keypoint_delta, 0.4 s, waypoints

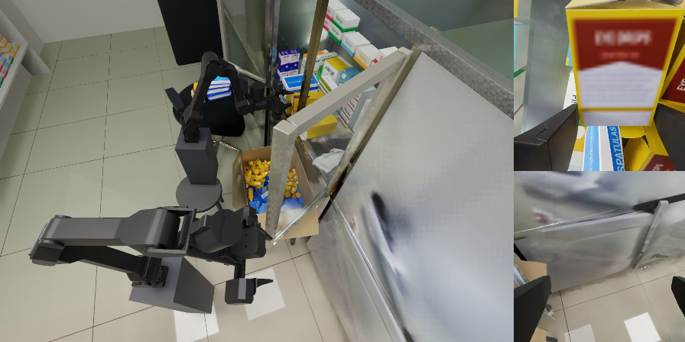R 23 533 127, 77 64 -3, -2 -1 -100, 86. L 163 723 906, 94 7 33, 2 97 -25, 50. Camera 824, 0 83 56, 100 0 0

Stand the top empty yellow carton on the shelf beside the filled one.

R500500500 L484501499499495501499504499
